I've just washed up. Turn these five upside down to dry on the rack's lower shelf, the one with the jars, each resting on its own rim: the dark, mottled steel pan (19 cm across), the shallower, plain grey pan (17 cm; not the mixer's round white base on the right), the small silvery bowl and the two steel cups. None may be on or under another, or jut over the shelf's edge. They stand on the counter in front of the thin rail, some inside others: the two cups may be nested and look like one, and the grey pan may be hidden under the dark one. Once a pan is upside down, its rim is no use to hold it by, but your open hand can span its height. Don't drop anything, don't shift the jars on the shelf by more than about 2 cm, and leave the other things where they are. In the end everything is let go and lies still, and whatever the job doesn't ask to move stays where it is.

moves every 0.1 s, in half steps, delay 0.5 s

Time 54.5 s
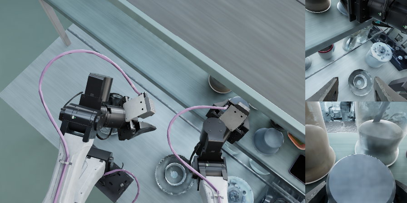C572 R564709312561532573577498436068 L500695297582557505520479404039

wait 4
R499498501500498500523
R499498501500498500523
R499498501500498500517
hold
hold
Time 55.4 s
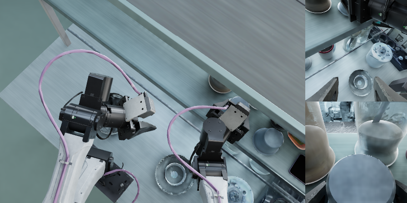C572 R564709312561532573577498436068 L500695297582557505520480404039

hold
R483484481
R465470461
R467470457
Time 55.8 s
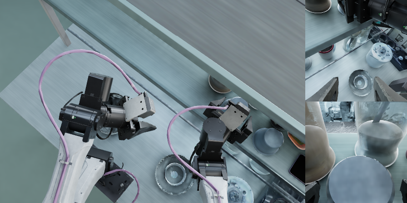C572 R564709312561532573577498436089 L500695297582557505520480404039

R464462438
R463468423493508501500
R454506418485508508500
R456538421482508513500
R471568432479510516500
R480596438475510517500
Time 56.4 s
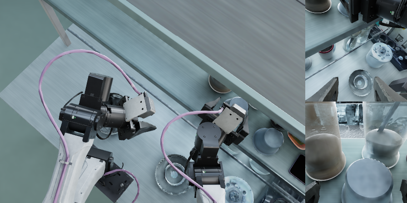C572 R558701309558528577580501440089 L500695297582557505520480404039

R485612441473512518500
R486618443473512518500
R496590453479510513500
R498592456479510513500
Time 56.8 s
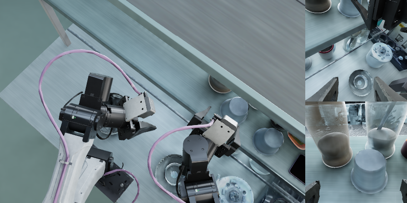C572 R549697300555531578581505441089 L500695297582557505520480404039

R500596457478512514500
R494612454473510518500
R495596461477508513500
R495600461475508517500
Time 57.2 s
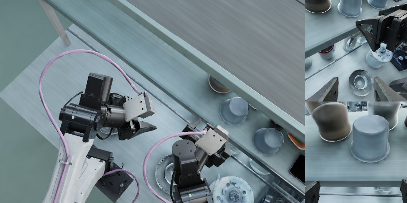C572 R544710293552544573579508439089 L500695297582557505520480404039

R494604463476508518500
R492618458470508521500
R498600462474506515500
R495596464476508518500
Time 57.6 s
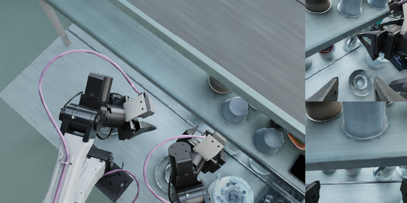C572 R543720290551552568576510436089 L500695297582557505520480404039

R495598464478508520500
R494614460473510524500
R496592463478508517500
R493586466480508520500
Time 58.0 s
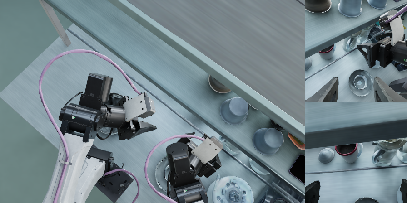C572 R541732287547563562574511433089 L500695297582557505520480404039

R489588467482510522500
R485606462477510526500
R492588461479508519500
R490582458482508522500
